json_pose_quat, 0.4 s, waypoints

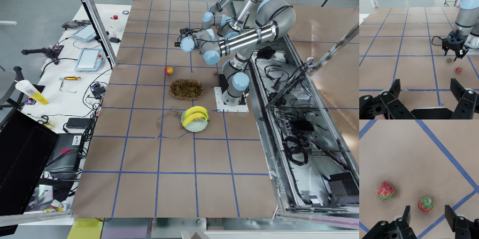R 213 -190 48, 1 0 -100, 75 -67 0, 62. L 397 101 301, 1 -82 -57, -100 -1 0, 87. Camera 454 1131 1030, -3 -48 -88, -100 -1 4
{"right": {"position": [0.213, -0.190, 0.048], "rotation": [0.001, 0.913, 0.409, 0.003], "gripper": 0.062}, "left": {"position": [0.397, 0.101, 0.301], "rotation": [0.326, 0.630, -0.624, 0.328], "gripper": 0.087}}

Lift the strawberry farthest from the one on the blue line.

{"right": {"position": [0.211, -0.191, 0.021], "rotation": [0.002, 0.912, 0.409, 0.002], "gripper": 0.054}, "left": {"rotation": [0.326, 0.631, -0.623, 0.328]}}
